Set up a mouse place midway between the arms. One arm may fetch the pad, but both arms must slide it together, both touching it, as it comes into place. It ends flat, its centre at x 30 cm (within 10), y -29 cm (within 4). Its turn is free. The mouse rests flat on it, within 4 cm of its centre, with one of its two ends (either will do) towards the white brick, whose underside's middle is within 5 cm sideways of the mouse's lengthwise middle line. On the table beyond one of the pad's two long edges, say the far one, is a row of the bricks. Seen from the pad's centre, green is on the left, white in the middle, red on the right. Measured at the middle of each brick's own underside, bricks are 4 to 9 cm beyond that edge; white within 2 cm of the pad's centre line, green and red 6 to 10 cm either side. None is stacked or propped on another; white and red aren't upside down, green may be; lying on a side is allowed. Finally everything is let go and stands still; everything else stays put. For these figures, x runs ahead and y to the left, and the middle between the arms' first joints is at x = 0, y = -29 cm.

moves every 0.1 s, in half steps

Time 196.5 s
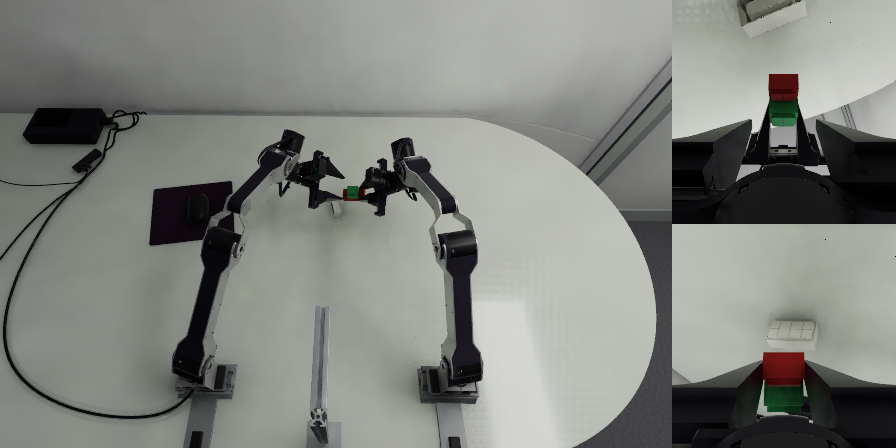C558 R521734422438575523491522403031 L511724421582557506509477597062

L514504499
L509502498
hold
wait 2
L510504500502500499500
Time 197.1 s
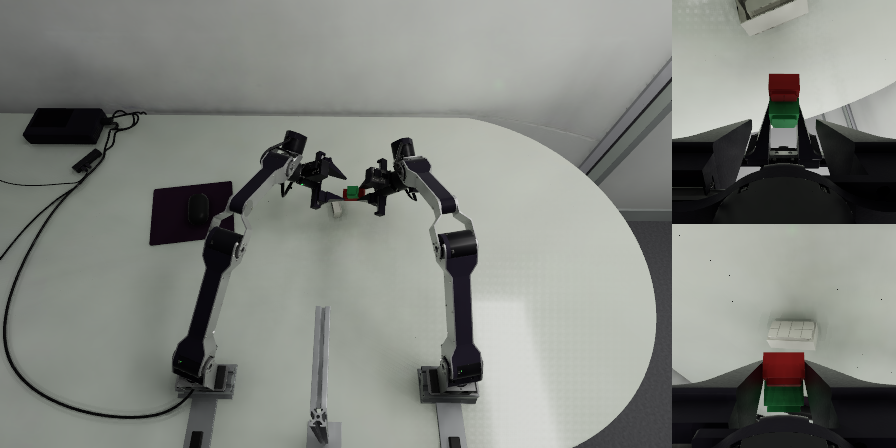C558 R521734422438575523491522403031 L512725422583556506509477597062

L518510501500502497500
L524516499499502496500
L524522499496502495500
L522520499498502494500
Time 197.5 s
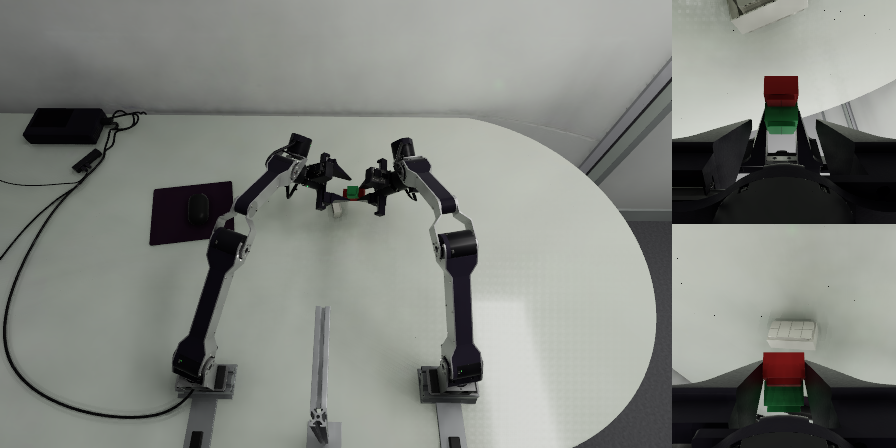C558 R521734422438575523491522403031 L516727422584554506508476597062

L520516500
L512510499499500498460
L506506498499500498460
L502500499499500498465
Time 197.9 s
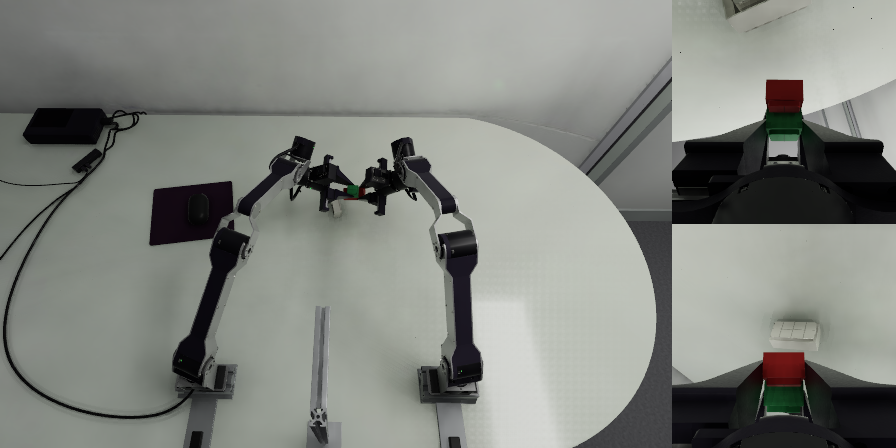C558 R521733423438575524491523403031 L518729422585553505508477597031

L500498500500500500483
L500498500500500500483
L500500497499500498483
R499504498 L499496498
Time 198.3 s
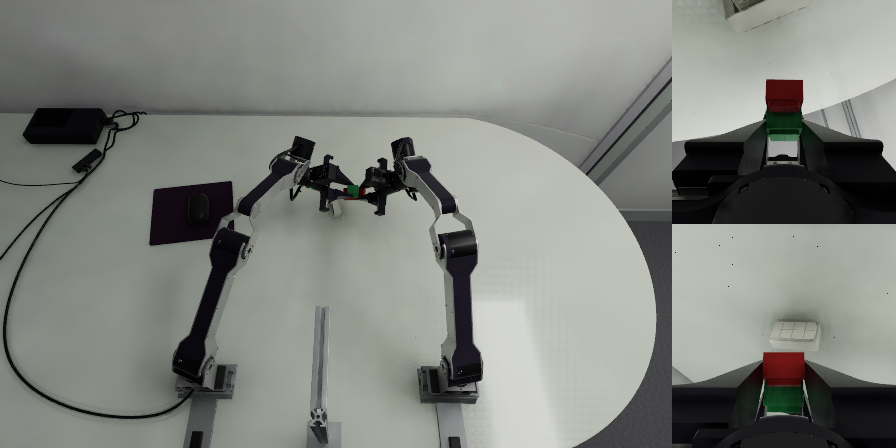C558 R521734423438575524491523403031 L518729422585552506508477597031

R500504500 L498490497
R500504500 L498486497
R501506502 L495482496
R502508503 L494476495
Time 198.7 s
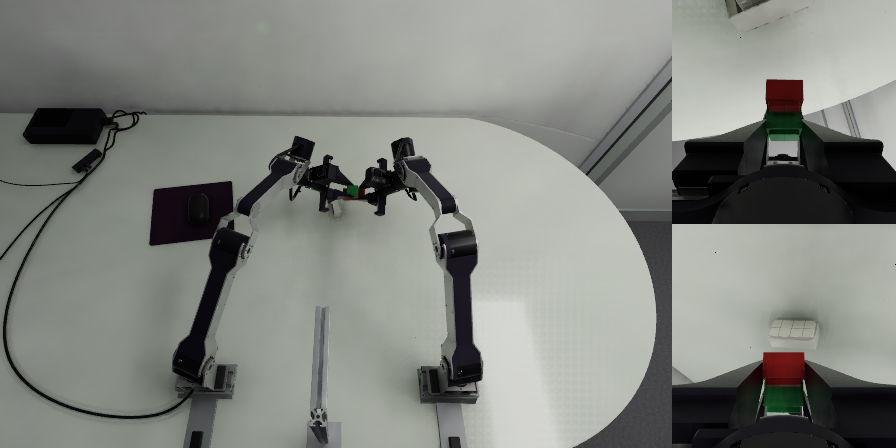C558 R521733422437575523491523403031 L518729422585553506508477597031

R504510502 L494468495
R508518504 L492456493
R509522506 L491446492
R514528505497514502490 L482466496500500500490
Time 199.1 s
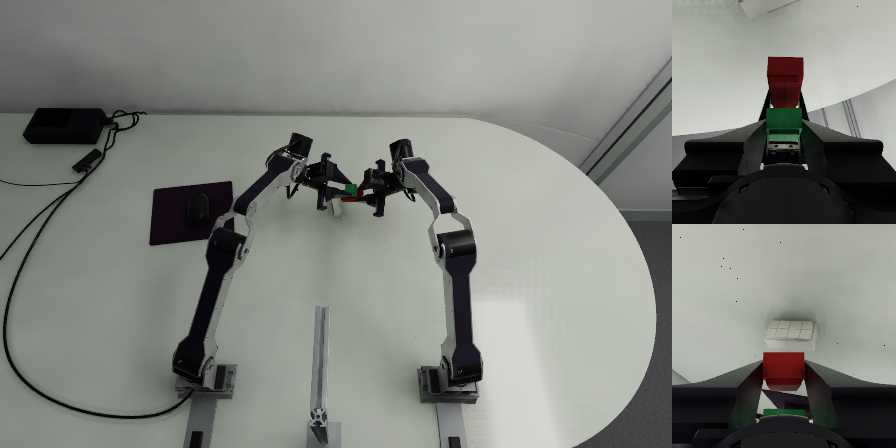C558 R520735422437574523491522403031 L517724420585553505508479597031

R511522502498526507490 L466500505498496504490
R512522496497532510490 L453530508493494508490
R510520493497534512490 L442546509488492511490
R510524490496536511490 L440548513488490511490
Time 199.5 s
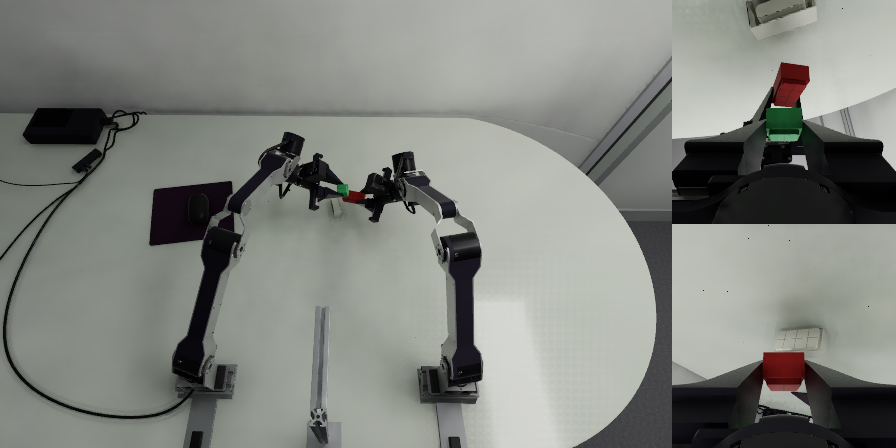C558 R522739423438570535467518407031 L509727421582557505506483598031

R510526490496536511490 L440548513488490511490
R506524488497536512490 L440550510488492511490
R504524489497534512490 L440550510488492511490
R506524488496534511490 L440550510490490510490
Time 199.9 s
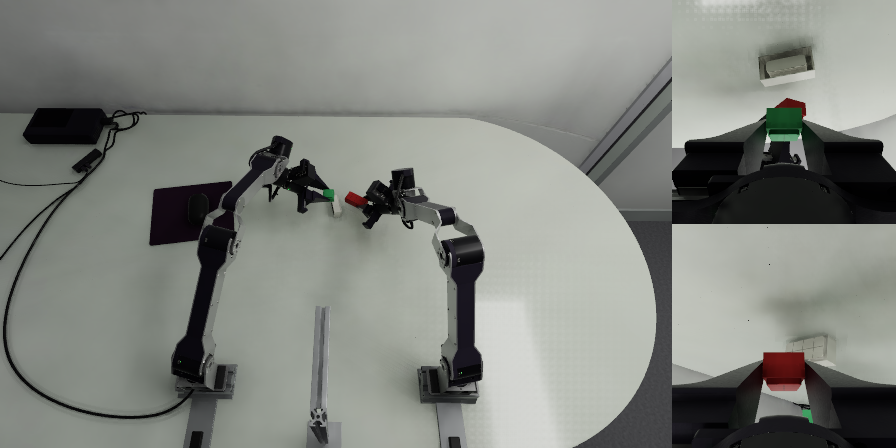C558 R523743421443566549444511418031 L499736423578563505501490600031

R507524490496536511490 L440550510490490510490
R504520489497534512490 L440550510488492511490
R504522489497534512490 L440550510488492511490
R506528491497534512490 L447552510492492509490
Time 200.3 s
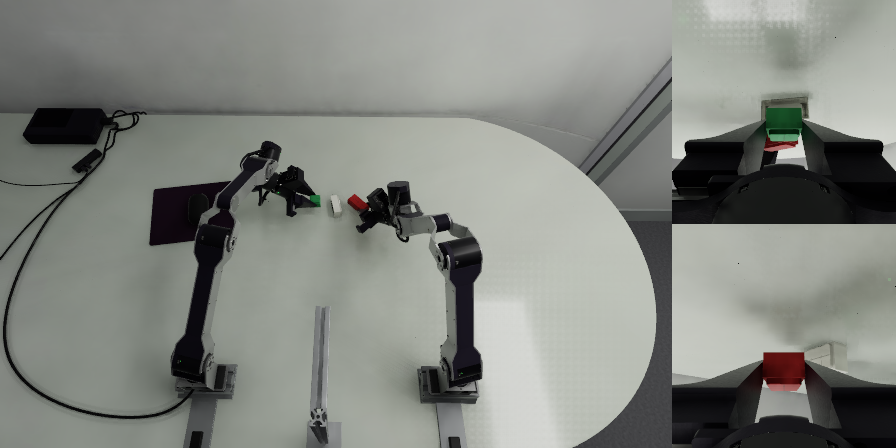C558 R524747420451562561424504435031 L489745424573569504496498600031

R504532492497534512490 L453552511493492508490
R504538495498520507490 L471548505495496506490
R502544493498506501490 L486544501
R504532499 L494532499
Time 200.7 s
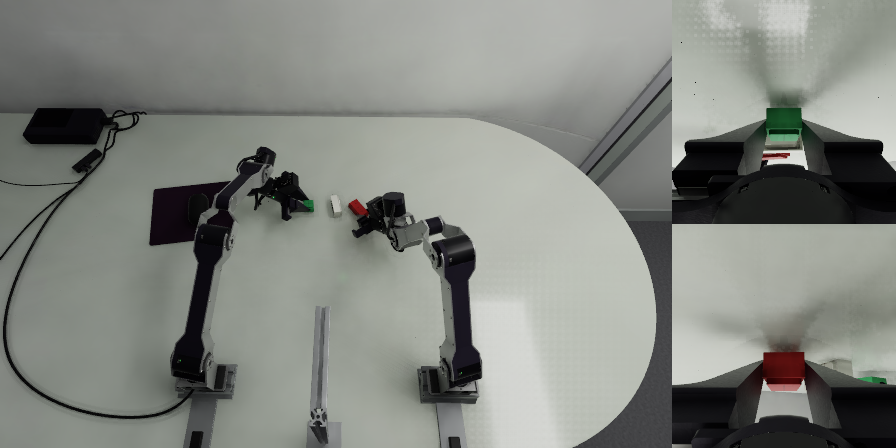C558 R524754419455561565418500443031 L485753425570571504493501600031

R504522502 L497522502
R502510503 L496512501
R504506502 L496506501
R503506500498504501524 L496504501502500499523
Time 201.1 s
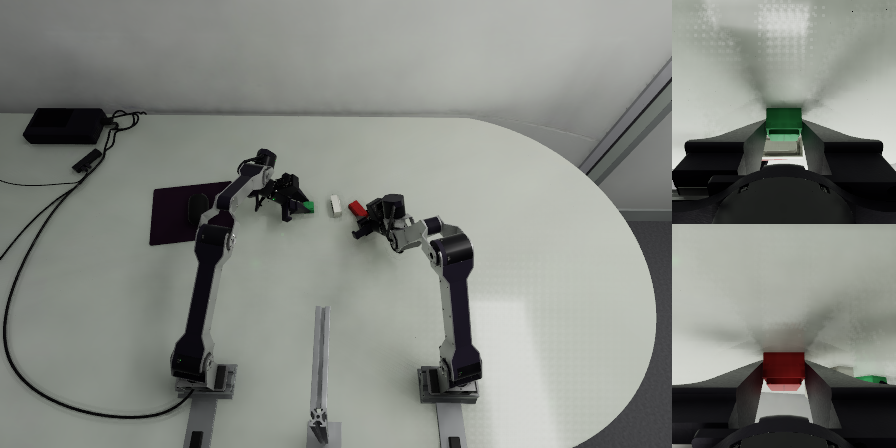C558 R524755419455561566418500443031 L485754425570571504494501600031

R503506500498504501524 L496504501502500499523
R503506500498502501517 L496502501500500500517
R503502500 L496500501
hold
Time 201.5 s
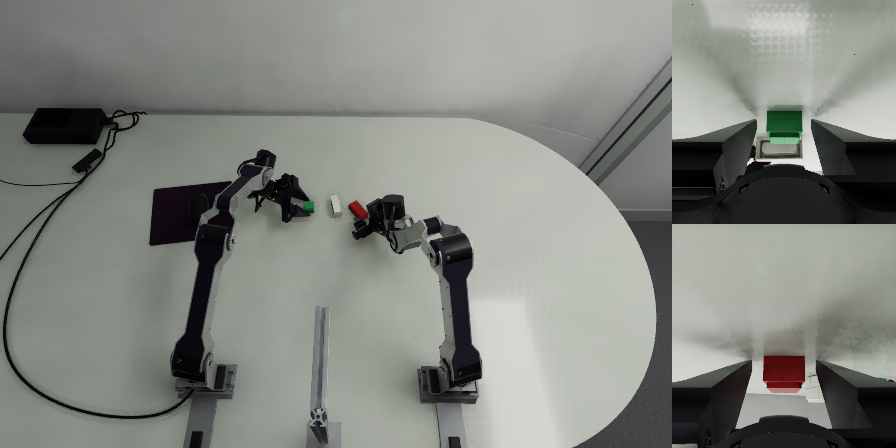C558 R524755419455561565417499444054 L485755425570571504493500600053

hold
hold
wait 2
R505484494 L493484500
R509468486 L484466499
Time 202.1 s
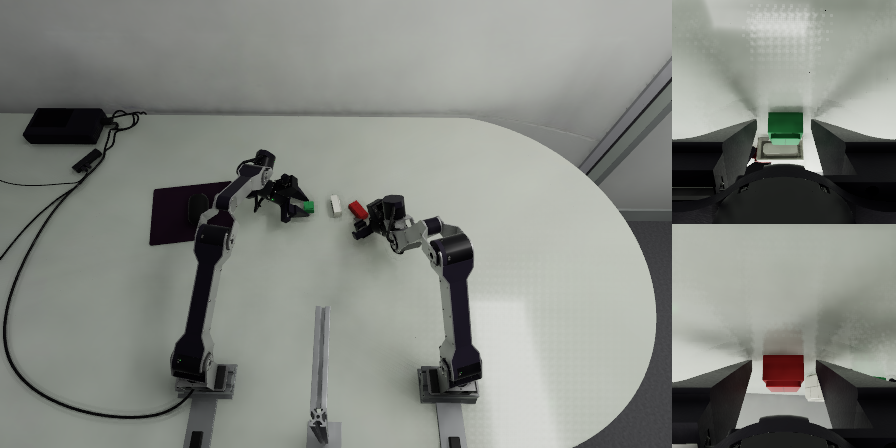C558 R524754418455561565417499444054 L484755425570571503494501600053

R512448483 L478446501
R516440481 L478430504
R514438482 L482424506
R511438484 L484424505
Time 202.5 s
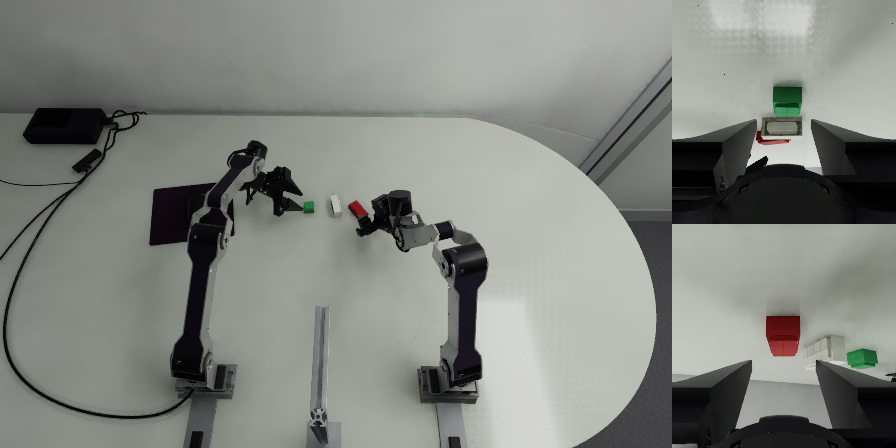C558 R527743415456561566417499445054 L479744424570572503494502600053

R509448488 L488438504
R508456491 L491448504
R505478494 L497470502
R503492498 L500484503
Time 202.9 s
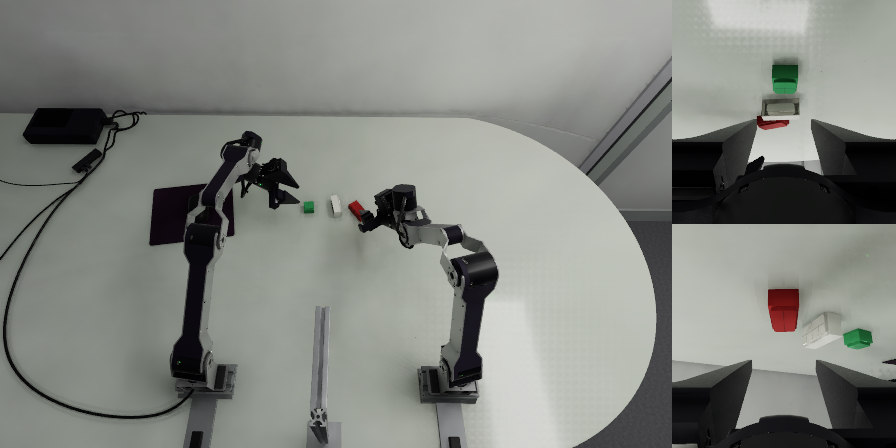C558 R527736414455560566417499445054 L478737425570571504493501600053

L501494502
L500496500
hold
hold
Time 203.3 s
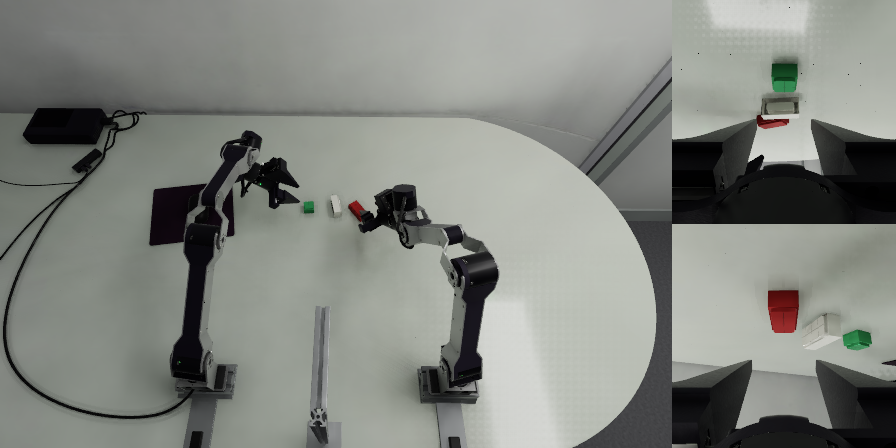C558 R528737414455561566417499445054 L478736425570571504493501600053

hold
hold
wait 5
L486500501501488502500
L473500501502474503500
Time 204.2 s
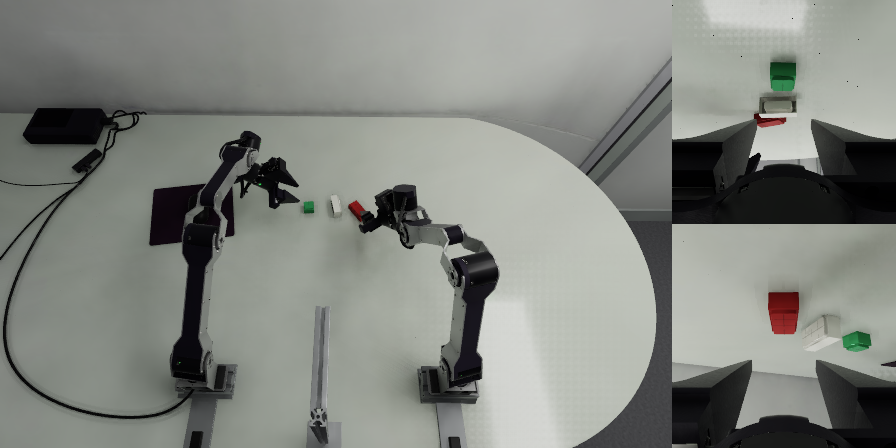C558 R528737413455561565417499444054 L477736425570571508488500599053

L458500497502464503500
L451496495502462503500
L448496494502460503500
L449496496502460503500
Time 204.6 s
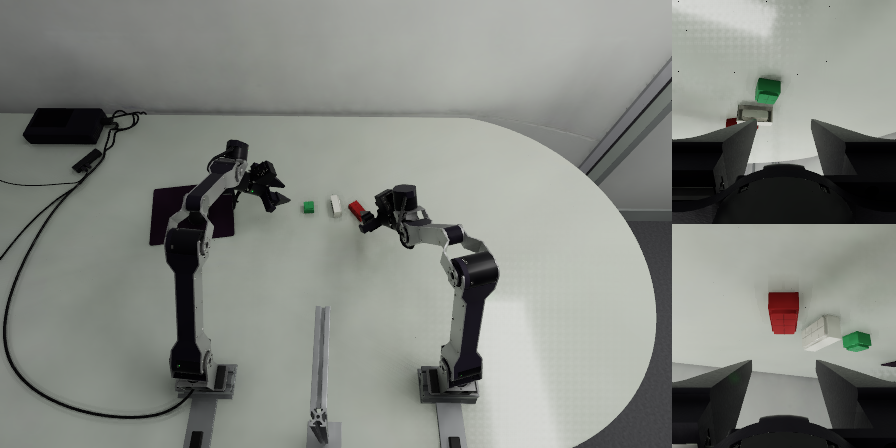C558 R528737413455561565417499444054 L468736426563572527462498592053

L451498495502460503500
L451498495502460503500
L451498495502460503500
L449498496502460503500
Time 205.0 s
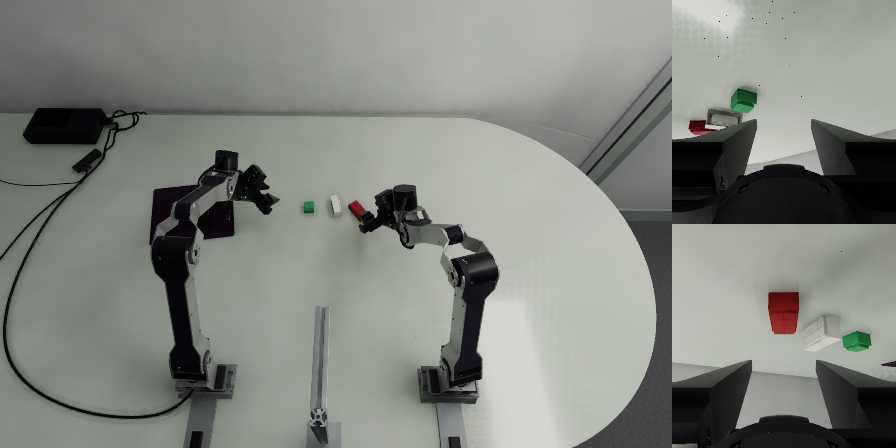C558 R528737413455561565417499444054 L458737426551573545437496578053

L451498495502460503500
L452500496502460503500
L452500496502462503500
L452500496502460503500
